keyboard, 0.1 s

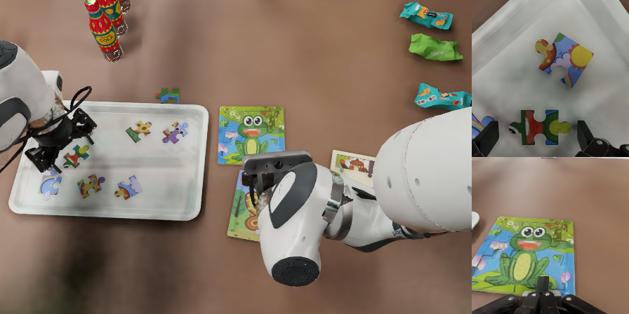R 59 842 383, -5 62 78, 100 0 7, 0. L -371 852 403, 0 100 -1, 66 0 75, 88. Camera 861, -1 91 42, 100 1 0

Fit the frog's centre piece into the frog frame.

-
